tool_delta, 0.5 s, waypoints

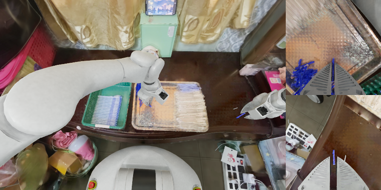R 505 678 237, 3 99 10, -46 -7 89, 18. L 15 707 313, -1 100 0, -67 0 -75, 5. Camera 722, -2 89 46, 100 2 0

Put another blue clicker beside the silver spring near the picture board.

R500500500500500500501 L507509473500501498495
